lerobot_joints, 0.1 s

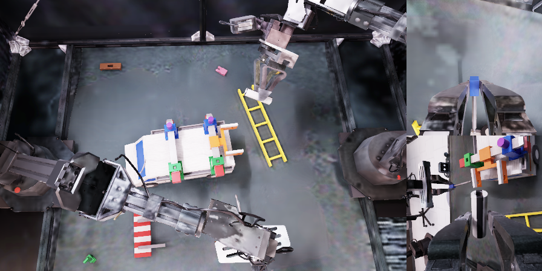R joints -44 5 5 -131 -93 141, 111 -112 243, -66 39 -64, 70 3 -71, 17. L joints -19 51 -51 1 87 59, -189 -84 77, 0 -6 -100, -19 98 -6, 12. Camera -188 29 822, 34 -2 -94, -3 -100 1
{"right_j1.pos": -43.8, "right_j2.pos": 5.2, "right_j3.pos": 5.1, "right_j4.pos": -131.0, "right_j5.pos": -93.0, "right_j6.pos": 140.6, "right_grip.pos": 24, "left_j1.pos": -19.2, "left_j2.pos": 51.3, "left_j3.pos": -51.4, "left_j4.pos": 0.8, "left_j5.pos": 86.6, "left_j6.pos": 58.7, "left_grip.pos": 18}

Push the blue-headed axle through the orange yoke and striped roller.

{"right_j1.pos": -43.8, "right_j2.pos": 5.2, "right_j3.pos": 5.1, "right_j4.pos": -131.0, "right_j5.pos": -93.0, "right_j6.pos": 140.6, "right_grip.pos": 0, "left_j1.pos": -17.0, "left_j2.pos": 41.4, "left_j3.pos": -42.4, "left_j4.pos": 3.8, "left_j5.pos": 82.5, "left_j6.pos": 63.6, "left_grip.pos": 0}
